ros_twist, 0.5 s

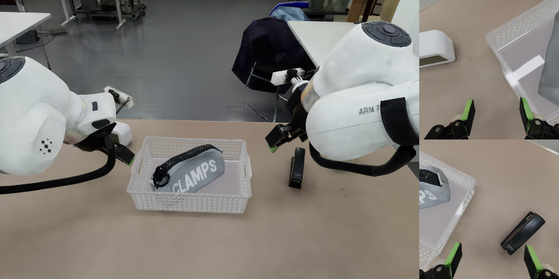R 470 -184 140, 40 17 -90, 43 -90 2, 83. L 466 228 89, 43 -25 -87, -50 -87 0, 64. Camera -66 7 570, 79 -1 -62, 1 -100 2

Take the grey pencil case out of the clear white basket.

right_twist: {linear: {x: -0.005, y: 0.239, z: -0.008}, angular: {x: 0.22, y: 0.56, z: -1.26}}
right_gripper: {position: 0.083}
left_twist: {linear: {x: 0.000, y: 0.008, z: -0.006}, angular: {x: -0.99, y: 0.38, z: 0.11}}
left_gripper: {position: 0.032}
